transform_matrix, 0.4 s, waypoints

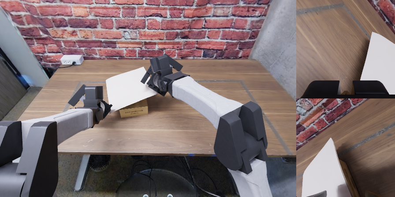R 573 43 135, 83 13 -55, -21 -83 -52, 74. L 482 255 64, 75 25 -61, 61 -63 49, 0. Camera 28 47 610, 70 1 -72, 1 -100 -1
right matrix: 0.523 -0.210 0.826 0.573 -0.544 -0.829 0.134 0.043 0.656 -0.519 -0.548 0.135; gripper: 0.074
left matrix: 0.259 0.609 0.749 0.482 0.737 -0.626 0.254 0.255 0.624 0.487 -0.611 0.064; gripper: 0.000

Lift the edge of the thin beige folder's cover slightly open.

right matrix: 0.533 -0.196 0.823 0.568 -0.540 -0.828 0.153 0.049 0.651 -0.526 -0.547 0.098
left matrix: 0.262 0.583 0.769 0.483 0.742 -0.632 0.226 0.249 0.617 0.511 -0.598 0.059
